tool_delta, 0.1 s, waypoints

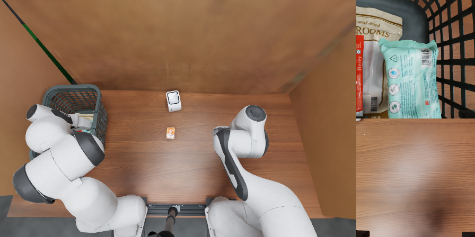R 265 859 257, -2 100 -2, 100 2 -2, 78. L -516 1006 342, 32 95 2, 95 -32 7, 77. Camera 1179, 2 92 38, 100 -2 0

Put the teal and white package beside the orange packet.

L513495545497500499501
